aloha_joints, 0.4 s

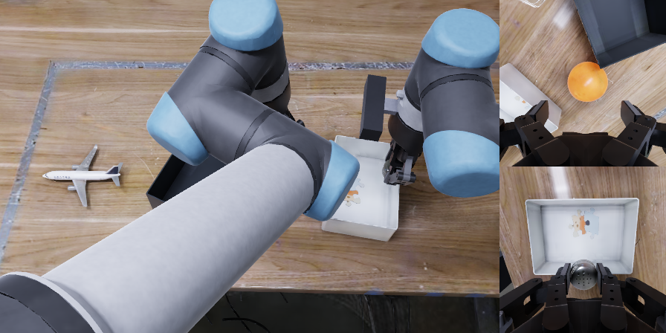R joints -184 -85 121 -126 -90 -84, 463 -150 119, 0 0 -100, 98 -18 0, 31. L joints -215 -79 115 -138 -92 -166, 523 44 142, 16 -14 -98, 75 66 3, 85. Camera 92 77 796, 48 0 -88, 1 -100 0
[-3.744, -1.385, 2.009, -2.412, -1.598, -2.895, 1.00, -3.214, -1.488, 2.109, -2.194, -1.567, -1.463, 0.36]

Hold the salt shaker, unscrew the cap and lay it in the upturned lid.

[-3.717, -1.316, 1.947, -2.384, -1.634, -2.818, 1.00, -3.214, -1.487, 2.113, -2.193, -1.568, -1.463, 0.24]
